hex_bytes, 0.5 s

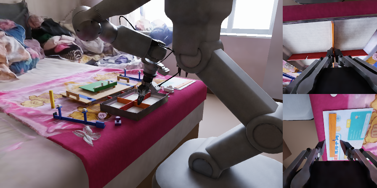R 285 389 1495, 0 100 0, -79 0 62, 49. L -13 436 1095, -29 94 19, -55 0 -83, 4. Camera 466, 0 33 94, 100 0 0

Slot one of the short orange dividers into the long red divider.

8178059738008008007F87FB805804800800800D73
